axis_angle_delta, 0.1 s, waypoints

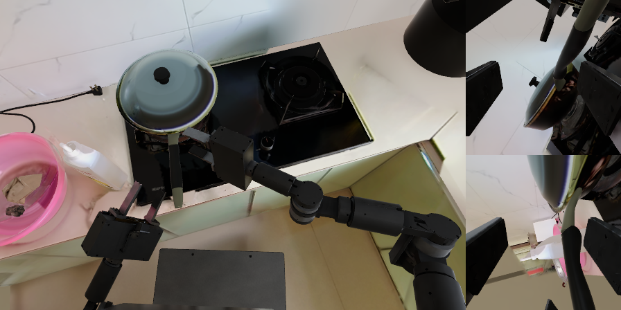R 436 44 222, 46 87 -16, -24 -5 -97, 62. L 311 139 207, 87 -42 25, -3 -56 -83, 61. Camera 159 -76 832, 37 3 -93, 3 -100 -2

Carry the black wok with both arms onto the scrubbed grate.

done
